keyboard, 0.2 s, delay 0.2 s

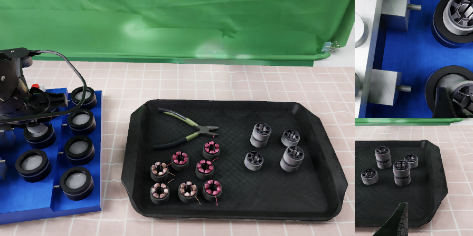R 322 383 158, -2 31 95, 100 0 2, 100. L -260 415 378, -13 89 44, 96 0 28, 35. Camera 521, 2 73 68, 100 -2 0

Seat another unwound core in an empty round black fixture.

L> x11
